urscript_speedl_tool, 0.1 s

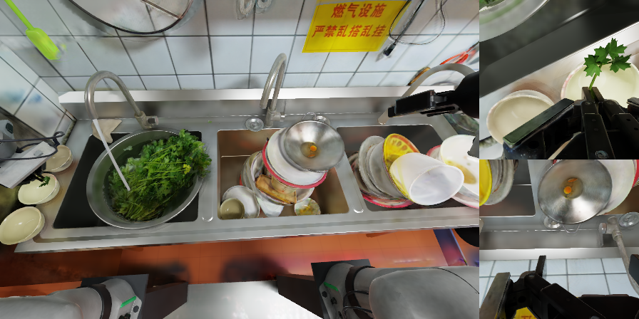R 384 303 302, -5 86 51, -100 -1 -7, 88. L -650 603 264, -19 98 0, -37 -7 -93, 5. Camera 937, 3 87 50, 100 -3 0

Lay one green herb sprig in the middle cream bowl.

speedl(in_tool([0.000, 0.000, 0.000, 0.00, 0.00, 0.00]), a=5) # right
rq_move(0) # right
speedl(in_tool([0.001, 0.003, 0.001, 0.00, 0.00, 0.00]), a=5) # left
rq_move(241) # left
